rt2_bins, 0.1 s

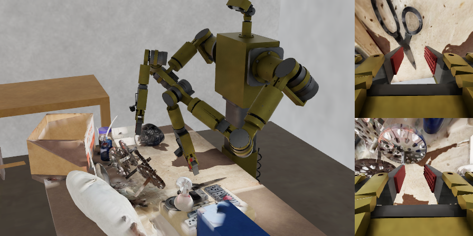R 508 -53 151, 18 14 -97, -19 -97 -17, 37. L 359 262 81, -33 -9 -94, -1 -100 10, 41. Camera 953 1671 862, -33 -88 -34, -94 35 0

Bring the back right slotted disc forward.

0 135 135 123 127 131 125 139 143 118 141 122 106 103 126
